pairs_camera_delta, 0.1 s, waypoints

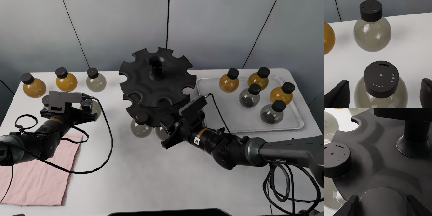R 22 41 647, -61 -28 74, 74 -53 41, 40. L -269 -11 666, 8 -44 89, 100 9 -4, 63. Camera 687, 2 -55 -84

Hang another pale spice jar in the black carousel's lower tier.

R: position x=+53 y=-35 z=+27 rotation rx=-1.5 ry=+5.1 rz=+8.2 grip=-5 | L: position x=-2 y=-11 z=+35 rotation rx=+0.0 ry=+0.1 rz=+0.4 grip=+1
